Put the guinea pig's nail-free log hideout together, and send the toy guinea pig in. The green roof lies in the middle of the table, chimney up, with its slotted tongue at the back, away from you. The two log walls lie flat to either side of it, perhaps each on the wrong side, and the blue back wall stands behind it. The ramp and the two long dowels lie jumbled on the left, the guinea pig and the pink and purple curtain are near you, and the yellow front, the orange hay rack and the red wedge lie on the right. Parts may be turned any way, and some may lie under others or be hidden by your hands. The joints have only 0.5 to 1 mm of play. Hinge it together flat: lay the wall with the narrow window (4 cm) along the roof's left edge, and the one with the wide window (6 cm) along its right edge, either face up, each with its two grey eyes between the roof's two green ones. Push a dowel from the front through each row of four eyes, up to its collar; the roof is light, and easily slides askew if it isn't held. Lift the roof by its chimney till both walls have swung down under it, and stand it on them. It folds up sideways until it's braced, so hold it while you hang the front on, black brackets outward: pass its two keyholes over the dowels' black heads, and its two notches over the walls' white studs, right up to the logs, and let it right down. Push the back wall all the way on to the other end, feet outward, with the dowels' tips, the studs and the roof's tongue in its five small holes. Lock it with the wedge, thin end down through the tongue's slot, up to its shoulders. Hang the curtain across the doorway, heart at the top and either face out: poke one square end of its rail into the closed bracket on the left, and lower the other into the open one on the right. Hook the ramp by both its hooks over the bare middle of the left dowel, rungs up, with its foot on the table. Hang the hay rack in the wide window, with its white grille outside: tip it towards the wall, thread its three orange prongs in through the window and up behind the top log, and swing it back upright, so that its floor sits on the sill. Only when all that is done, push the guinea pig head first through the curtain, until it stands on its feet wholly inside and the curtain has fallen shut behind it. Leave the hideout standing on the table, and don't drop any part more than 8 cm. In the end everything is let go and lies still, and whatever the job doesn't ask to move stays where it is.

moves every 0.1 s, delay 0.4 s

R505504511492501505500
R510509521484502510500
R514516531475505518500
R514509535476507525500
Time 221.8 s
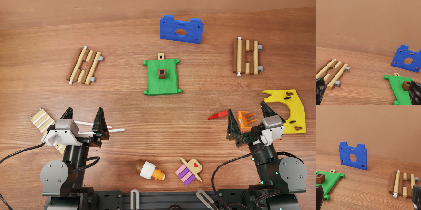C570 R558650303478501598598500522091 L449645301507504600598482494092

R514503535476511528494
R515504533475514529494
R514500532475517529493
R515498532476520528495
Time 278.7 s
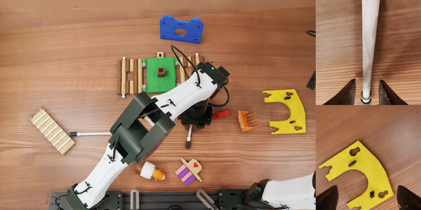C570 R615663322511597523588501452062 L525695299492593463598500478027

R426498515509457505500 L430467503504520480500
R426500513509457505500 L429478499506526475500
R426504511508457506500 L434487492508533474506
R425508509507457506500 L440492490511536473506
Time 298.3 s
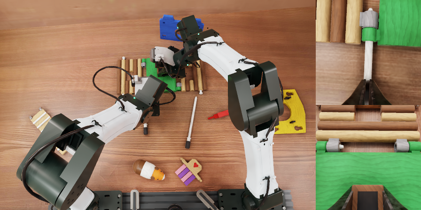C570 R498690351434575498496500600026 L484694324495591541600503505007

L500500507
L500500505
L500500504
L500500503
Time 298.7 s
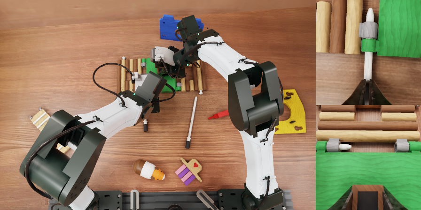C570 R498690351434575498496500600026 L484694326495591541600503505007

hold
hold
hold
hold
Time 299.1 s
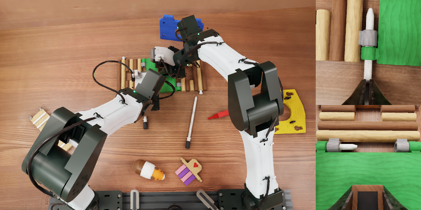C570 R498690351434575498496500600026 L484694328495591541600503505007

hold
hold
hold
hold
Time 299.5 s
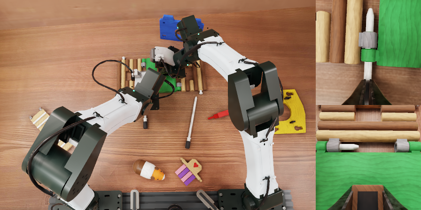C570 R498690351434575498496500600026 L484694328496591541600502505007

L500501499500501500524
L500501499500501500524
L500501499500501500516
hold
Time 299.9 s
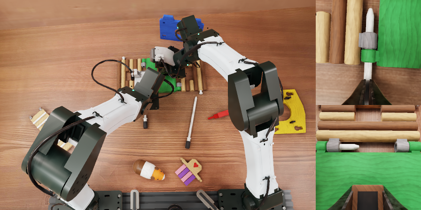C570 R498690351434575498496500600026 L484694328496591541600502505007

hold
hold
L501499492
L502497486502500499500
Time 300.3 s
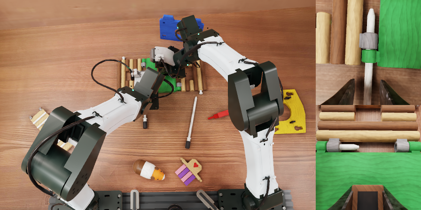C570 R498690351434575498496500600026 L484694329496591541600502505029

L502497474503500500500
L502494467504500500500
L503493462505499500500
L501492462506497499500
L500492463506496499500
L499492468506496499500
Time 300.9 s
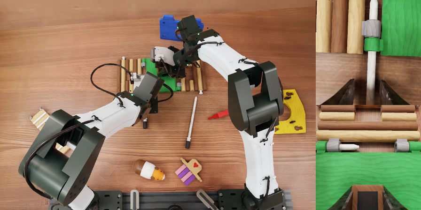C570 R498690351434575498496500600026 L484695324497591541600502503030

L498493476506495499500
L497496480505495500500
L497497483504496501500
L497498484504496501500
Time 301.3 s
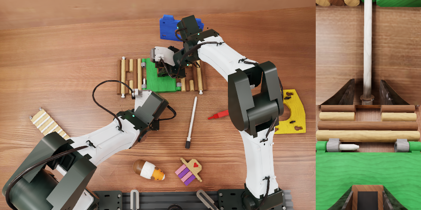C570 R498690351434575498496500600026 L485694311497590543600503501030

L496498486503496501500
L498497491504497500500
L501495496505497499500
L501494498505498498500
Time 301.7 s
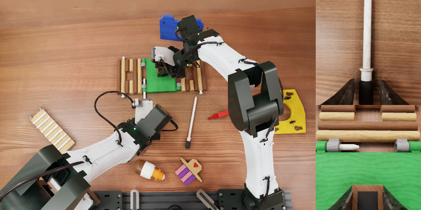C570 R498690351434575498496500600026 L485694305496589546600503502030

L499496501504497499500
L496499502503497500500
L495500503502497500500
L496500502
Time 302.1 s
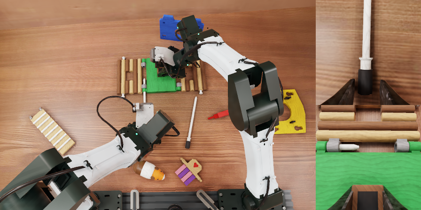C570 R498690351434575498496500600026 L486694302496588547600503503030

L495501500
L495501500
L495501500
L495501500
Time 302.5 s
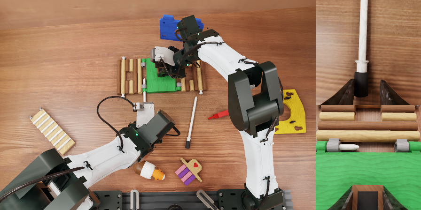C570 R498690351434575498496500600026 L487694303497587548600502503030

L495501500
L495501500
L496501499
L497501499
L498501499
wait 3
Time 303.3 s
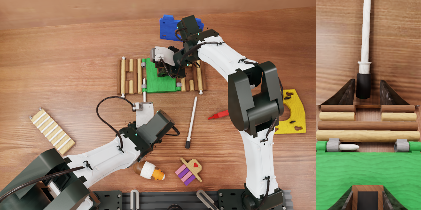C570 R498690351434575498496500600026 L486694303496587549600503504030

hold
L500500500500501500471
L500500500500501500471
L501500500500501500488
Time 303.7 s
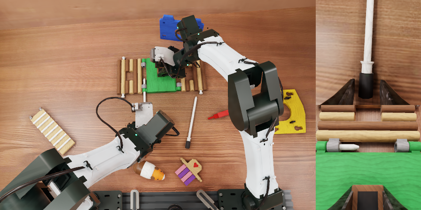C570 R498690351434575498496500600026 L485694303495587549600503505030

L500500500500501500488
L500500500500501500488
hold
hold
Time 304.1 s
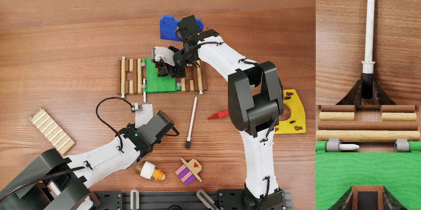C570 R498690351434575498496500600026 L485694303495587549600503505013

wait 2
L501499503
L502498506
L502498512
L502498518501500498490
L503498516
L503498516
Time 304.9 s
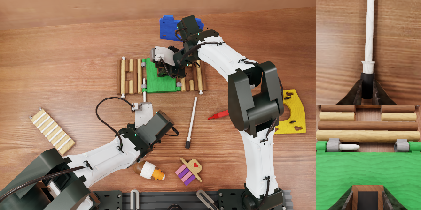C570 R498690351434575498496500600026 L485694304495587549600503505013

L502498517
L503498517
L503498515
L503498514
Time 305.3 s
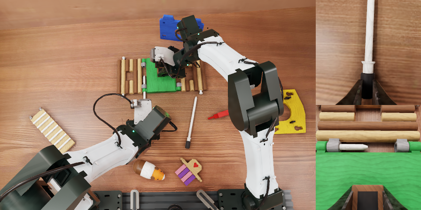C570 R498690351434575498496500600026 L485694306497587549600502504013

L502498514
L502498514
L502499512
L501500510
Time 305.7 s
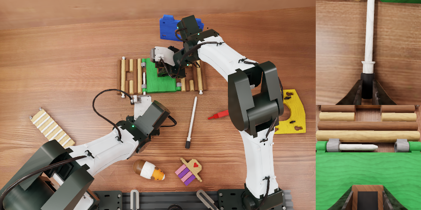C570 R498690351434575498496500600026 L485694310497587550600502504013

L501499508
L501500507
L502499507
L502499506
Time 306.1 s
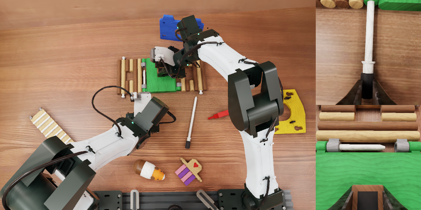C570 R498690351434575498496500600026 L484694312497587550600501503013

L502499506
L501500506
L501500505
L501499503
L501500502
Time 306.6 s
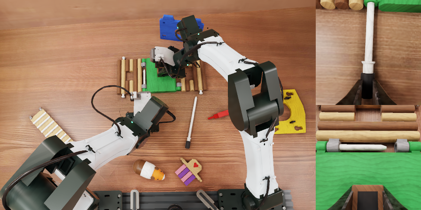C570 R498690351434575498496500600026 L484694313497587550600501503013

hold
hold
hold
hold
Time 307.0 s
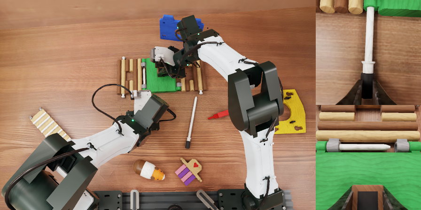C570 R498690351434575498496500600026 L485694314497587550600501504013

L501500501
L501500502
L500500504
L500500506
L500500509
L500500511
L499499514
L499500516
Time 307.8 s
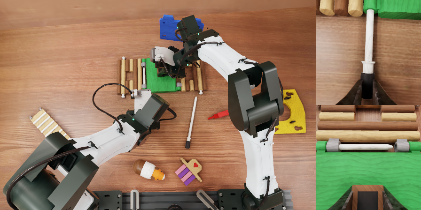C570 R498690351434575498496500600026 L485694315496587550600501505014

L499499519
L499500517
L499499513
L499500513
